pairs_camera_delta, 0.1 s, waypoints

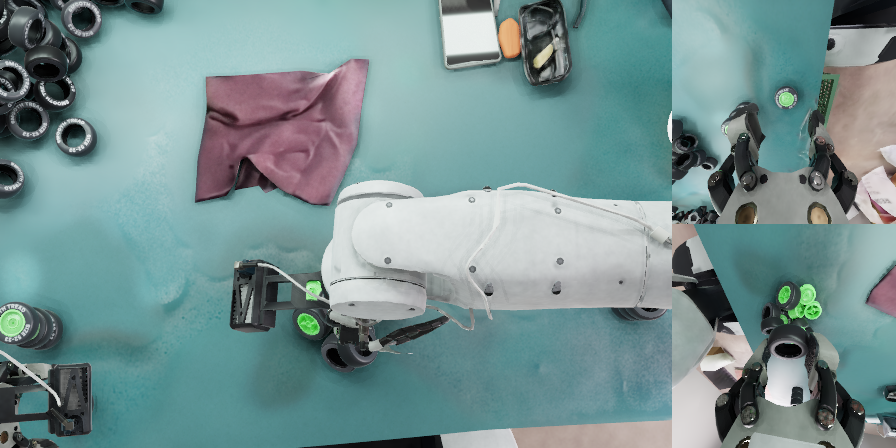R 9 90 832, -12 28 95, 3 -96 29, 49. L -326 207 833, 27 13 95, 9 98 -16, 65. Camera 960, 0 -16 -99

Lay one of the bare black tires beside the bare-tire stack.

R: position x=+110 y=-41 z=-4 rotation rx=+1.9 ry=+4.0 rz=+2.9 grip=-14 | L: position x=+2 y=-2 z=+0 rotation rx=+0.0 ry=+0.0 rz=+0.3 grip=+1
